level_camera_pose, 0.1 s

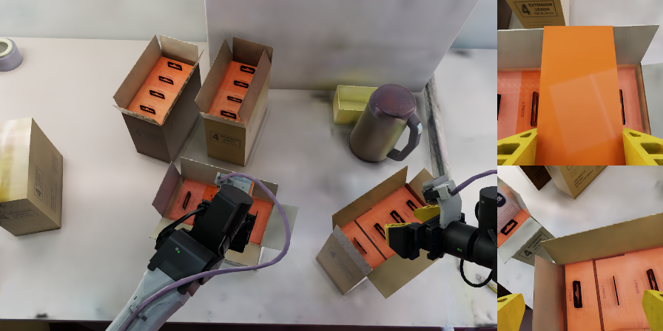R 315 700 272, -52 65 55, 84 28 47, 83. L -14 750 305, 18 75 64, 95 3 -30, 50. Camera 1022, 3 87 48, 100 -3 0
R579675318448565555584528547083 L497688326518575564595503470050

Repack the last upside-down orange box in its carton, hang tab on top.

R571670321434556550575552541084 L497672326520570569596500471030
